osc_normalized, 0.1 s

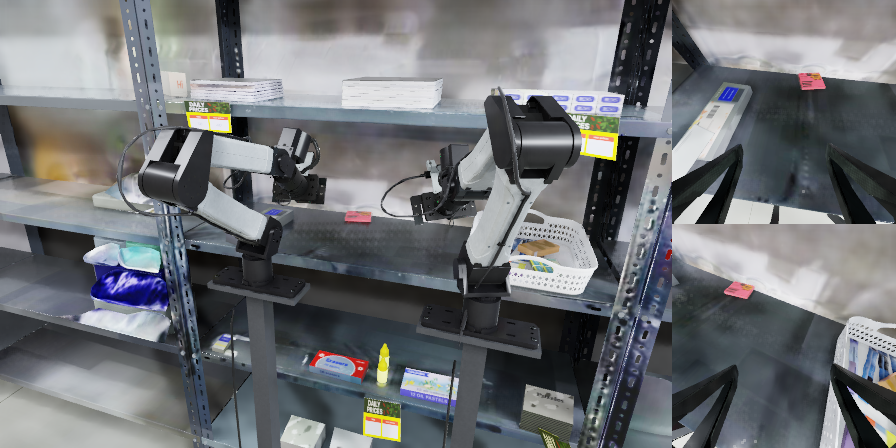R 308 -99 127, 80 32 -51, 44 -89 13, 98. L 257 235 141, 82 13 -56, 17 -98 2, 86. Camera -729 -228 473, 88 33 -35, 36 -93 1

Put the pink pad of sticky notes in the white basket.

[0.034, 0.165, -0.020, 0.000, -0.005, -0.027, -1.00, -0.055, 0.055, 0.021, -0.007, 0.011, 0.037, -0.78]
